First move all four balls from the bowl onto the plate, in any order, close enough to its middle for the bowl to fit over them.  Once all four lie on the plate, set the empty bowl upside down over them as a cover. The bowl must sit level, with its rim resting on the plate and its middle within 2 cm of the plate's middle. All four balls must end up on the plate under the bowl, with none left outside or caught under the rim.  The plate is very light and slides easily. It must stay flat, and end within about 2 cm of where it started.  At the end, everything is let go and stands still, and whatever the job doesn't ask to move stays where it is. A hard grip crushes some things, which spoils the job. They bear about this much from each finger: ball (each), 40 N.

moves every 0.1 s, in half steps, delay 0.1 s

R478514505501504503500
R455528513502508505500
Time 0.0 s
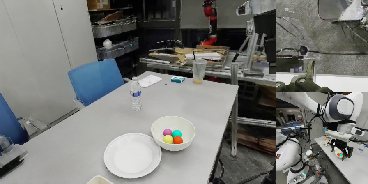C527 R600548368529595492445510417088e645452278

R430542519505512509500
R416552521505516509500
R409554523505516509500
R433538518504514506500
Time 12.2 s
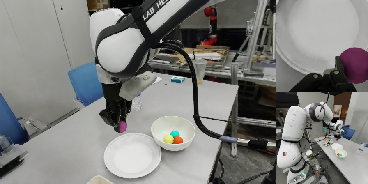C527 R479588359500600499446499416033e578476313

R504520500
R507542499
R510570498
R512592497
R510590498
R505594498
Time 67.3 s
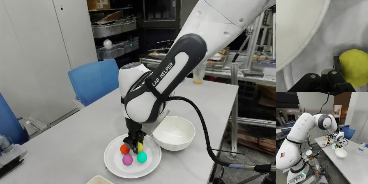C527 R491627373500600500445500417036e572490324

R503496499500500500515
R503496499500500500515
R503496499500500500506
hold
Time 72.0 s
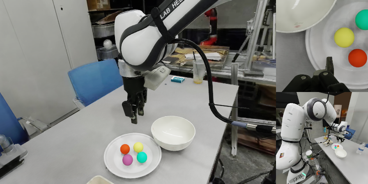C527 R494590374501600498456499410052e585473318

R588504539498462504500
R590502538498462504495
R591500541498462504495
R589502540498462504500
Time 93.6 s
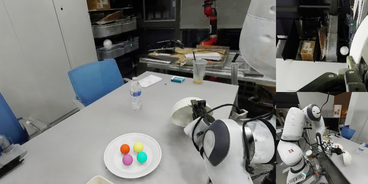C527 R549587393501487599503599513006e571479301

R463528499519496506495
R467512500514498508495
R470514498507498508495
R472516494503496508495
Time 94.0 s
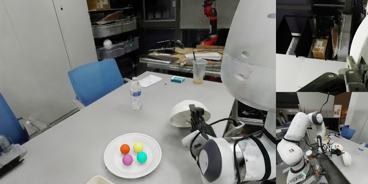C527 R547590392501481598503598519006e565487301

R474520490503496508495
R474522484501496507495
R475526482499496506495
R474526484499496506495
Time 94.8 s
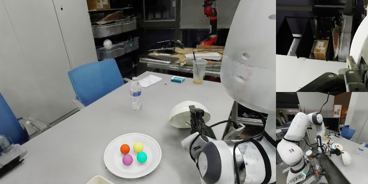C527 R547590390502481598503598519006e565487301

R476526494499496506495
R478526495500496504495
R478526495500496504495
R479526497499496506495
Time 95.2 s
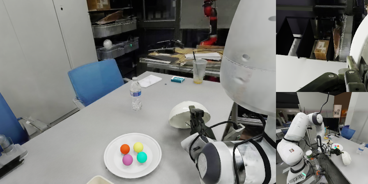C527 R547590390502480598503598520006e564487300

R479526497498496505495
R479524497498496505495
R479524497498496505495
R481530485491496505514
R480536471484496506508
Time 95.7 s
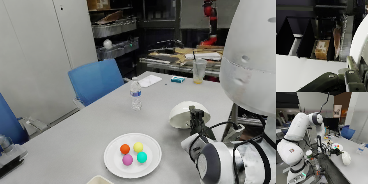C527 R547590390502480598502598520006e564488300

R480544461475496506512
R487532461475498506500
R494520469476506509510
R499510473475512511506
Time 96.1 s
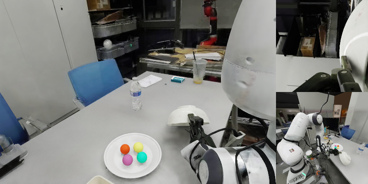C527 R545598383501491600501600509020e565487299

R500514476474518514511
R502510481476522513507
R502512486476524513512
R501512492478524514507
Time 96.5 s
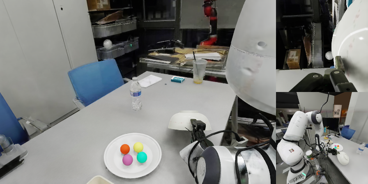C527 R546603378510505599494600496034e567484299

R499512497478524514512
R497512501479524512507
R498512505482524511512
R497510507483522512507
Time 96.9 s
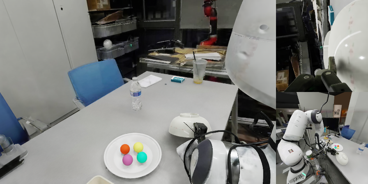C527 R548607375521516596486598487047e569482301

R499510508484520510514
R499510508486520511508
R500510509487520509513
R500510511487518509506
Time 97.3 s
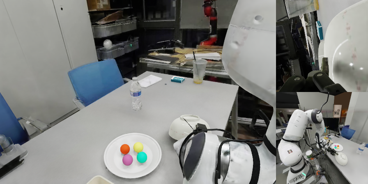C527 R549611374529525593478596481062e569481303

R500510511487518509511
R501510513489518510506
R501510513489518510510
R501512513489518510506
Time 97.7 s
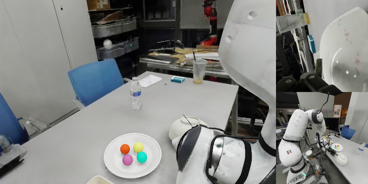C527 R551614374534531589472594478074e570481305

R501510507491524511509
R500506500491530511500
R497502492491534509508
R494500489490536507500
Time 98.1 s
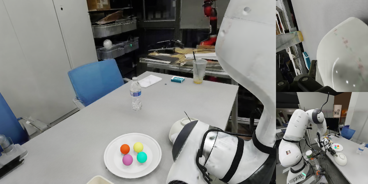C527 R553617372545539581463590478084e571481307

R493498486491538505500
R494496484492540503500
R495496478490536502500
R496498470489530504500
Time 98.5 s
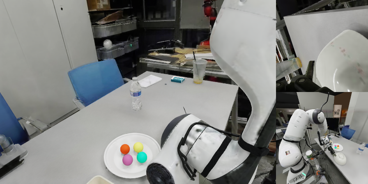C527 R553617367557546568454586480088e571481308

R497498463489524506500
R497496459489518506500
R496468465483512512500
R494440473479506517500
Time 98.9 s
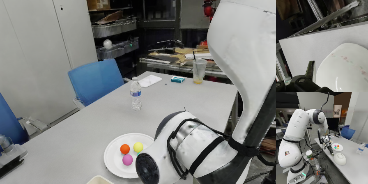C527 R553619360561552559449583480088e573480309

R499402488471500524500
R506372496465494528500
R509368513463492534500
R513374524462488536500
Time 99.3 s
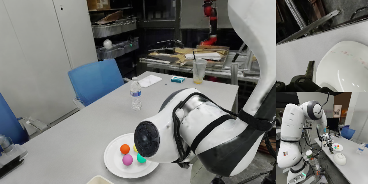C527 R549608357554569549437571468088e585469307

R512400541462488536500
R510424551460486535500
R506450564461486533500
R501466575463486534500
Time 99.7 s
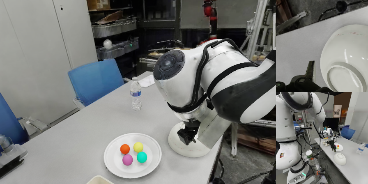C527 R548596362539584537428553454088e602458304

R495476583463486534500
R493482584464486532500
R495486564475488522500
R493484560480490520500
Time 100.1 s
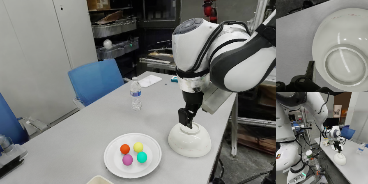C527 R547593374519596519423527442088e609456306

R487486553481490518500
R485488553481490518500
R488492552483492514500
R489496548486492511500
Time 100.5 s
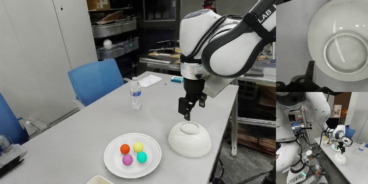C527 R546591379509599510423514438088e610456308

R489500543487492509500
R489502539490492508500
R488502536490494508500
R489502534490494507500
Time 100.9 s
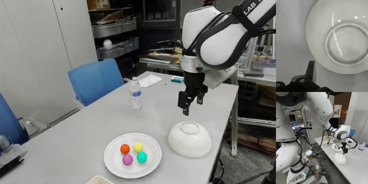C527 R546591382504600505423507436088e610457310

R489502534490494507500
R490502533490494507500
R493502525492496503500
R494502519496496500500
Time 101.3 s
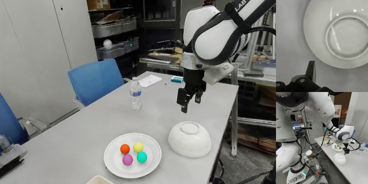C527 R545590386500600502424501435088e610458312

R496502514496496498500
R495500511496496498500
R498500510
R499500513
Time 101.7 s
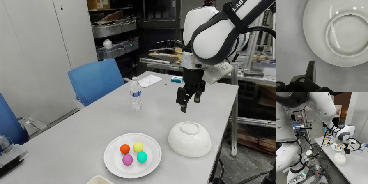C527 R544591386499600502424501435088e610458313

R500502509
R501502507
R499500502
hold
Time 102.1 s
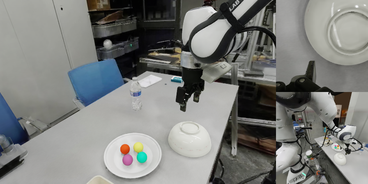C527 R544591388500600500425500434088e609459314

hold
hold
hold
hold
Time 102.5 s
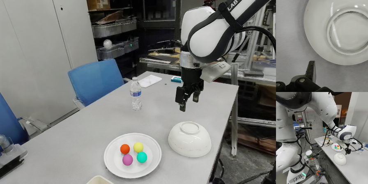C527 R544591388500600500425500434088e609459314

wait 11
R506516487
R511530476
R510552472
R506568472
R499578482
R494582493
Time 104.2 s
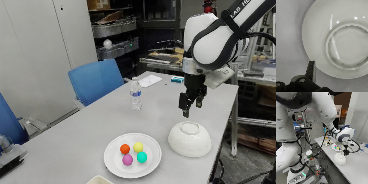C527 R547598383501600498426500433088e608460315

R489576500
R487568505
R488554508
R490546508
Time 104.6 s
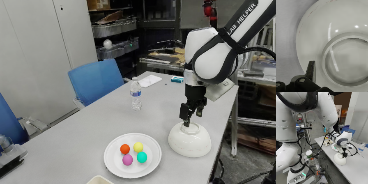C527 R547607382500600497426499433088e605462319

R489538510
R489534510
R491532511
R491532511506502501500
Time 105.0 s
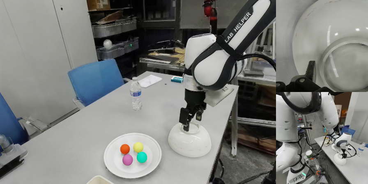C527 R547610382500600497425498433088e604464321

R490534513506500501500
R490530513506500501500
R490524513506500501500
R490518513507500499500
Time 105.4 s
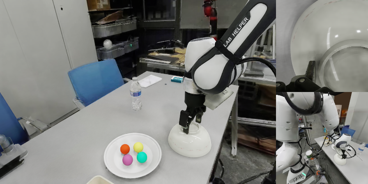C527 R547613382500600497425498433088e603465322

R490514513507500499500
R490512513507500499500
R490512513507502499500
R491512511
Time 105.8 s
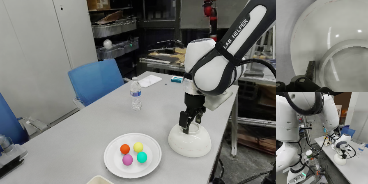C527 R546613382500600498425499433088e602465323

R494510508
R495506506
R498502504
hold
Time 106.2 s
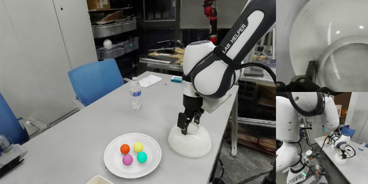C527 R545615383500600500425500434088e601466324

hold
hold
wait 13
R501498498498498499460
R501498498498498499460
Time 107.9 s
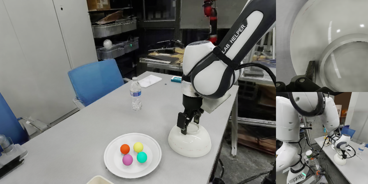C527 R545615383500600500425500434084e601466324

R501498498498498499460
R505500494498500499460
R505500494498500499460
R504500495498500499460
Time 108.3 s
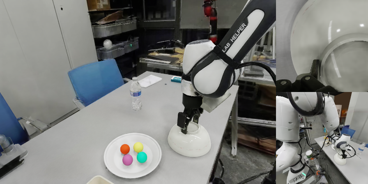C527 R545614383500600501425500434080e601466323

R503498497
R503498497
R503498497
R503498497
R502470496
R502442496
R502398496
R500364496
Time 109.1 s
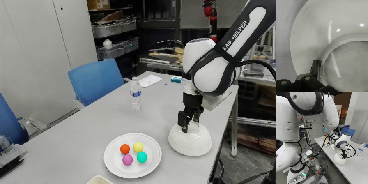C527 R545610384501600501425501434080e603464320

R471362487
R443372476
R417416469
R401456466
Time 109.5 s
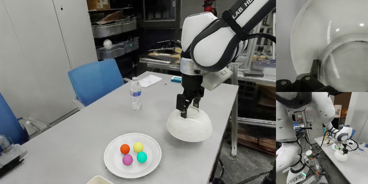C527 R541590382501600502426502433080e608458312

R396488468
R419504479
R416510486
R411512488
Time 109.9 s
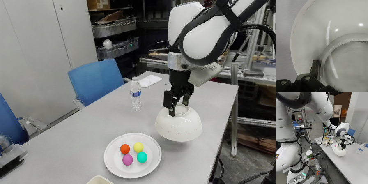C527 R529588376500600502426501433080e606459311

R398510487
R415510490
R412510491
R410510490
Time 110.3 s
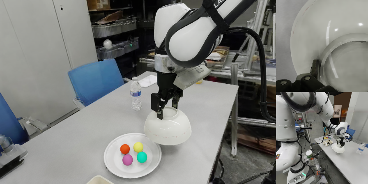C527 R518588373499600501425500434080e601461312

R398510487
R416510493
R412512491
R409514492
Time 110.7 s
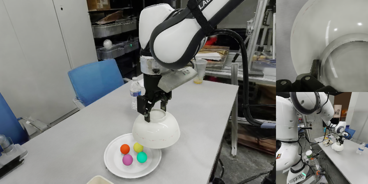C527 R507587370499600501425500434080e596464314

R398512489
R416514493
R412524491
R410532490
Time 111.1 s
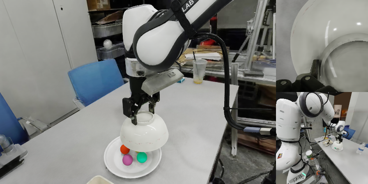C527 R496587367499600501425500434080e590468315

R425530495
R444550499
R463566505
R476578509
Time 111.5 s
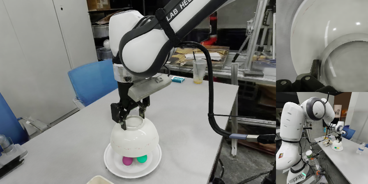C527 R489591365500600500425500434080e585472317

R478580510
R477574512
R476562513
R476552513
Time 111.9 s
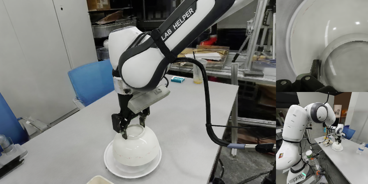C527 R489600364502600499425500434080e582476319

R476544513
R477538512
R477536512
R478536510
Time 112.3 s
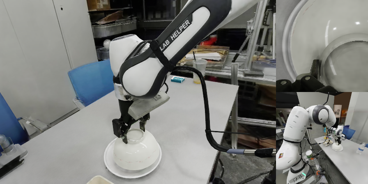C527 R489605364501600499425500434080e580478321

R478536510
R480536511
R479530512
R479524512
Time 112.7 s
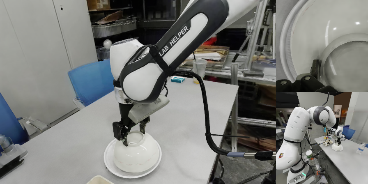C527 R489608364501600499425500434080e579480321

R479520512
R480518511
R480518511
R483516508
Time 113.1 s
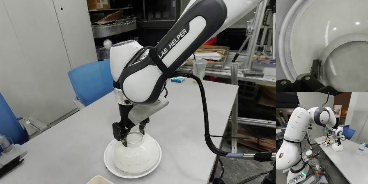C527 R488609365501600499425500434080e579481321

R487512505
R492506503
hold
hold
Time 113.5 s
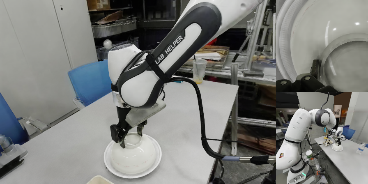C527 R486611366500600500425500434080e577482322

R503498499
R504498500
R504498500
R504498500
R503498497
R503498497
R503498497
R503498497
R503498497
R503498497
R503498497
R503498497
R503498497
R503498497
R503498497
R503498497500498500514
R503498497500498500508
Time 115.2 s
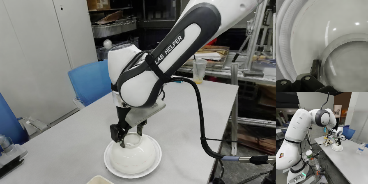C527 R486611366500600500425500434080e577482322

R503496499500498500508
hold
hold
R503504499
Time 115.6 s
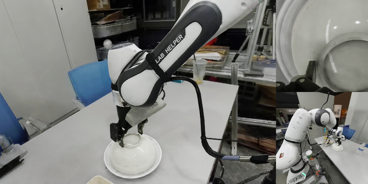C527 R486610366500600501425500434088e577482322

R503504499
hold
hold
hold
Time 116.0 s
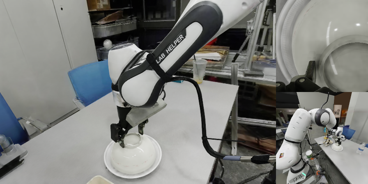C527 R486610366500600500425501434088e578481321

hold
R497480501
R497460501
R499426502
R503400499
R505386498
R507380494
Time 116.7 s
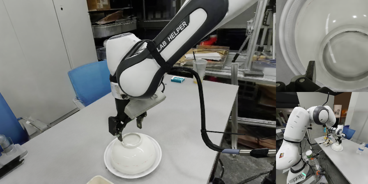C527 R485601366499600502426501433088e580478320

R507400494494502499500
R505420494494502499500
R503454493492502499500
R501478494492502499500
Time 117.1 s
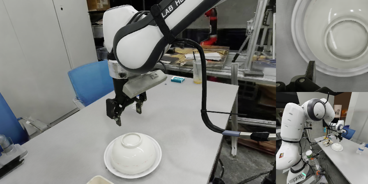C527 R486586367500600503426502433088e585472316

R499494493492502499500
R496500494492502499500
R496500494493502501500
R495500496493502501500
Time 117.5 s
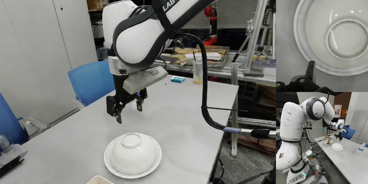C527 R487584366500600503425502433088e586471316

R495498498494500499500
R496498500
R493500501
R493504501
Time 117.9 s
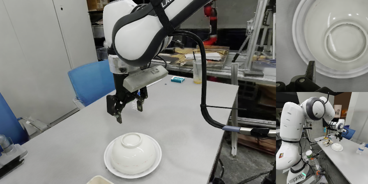C527 R487583366501600500425500434088e586471316

R493506501
R495506502
R497504501
hold
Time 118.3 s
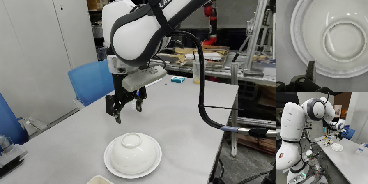C527 R486584366500600500425500433088e585472316

hold
hold
hold
hold
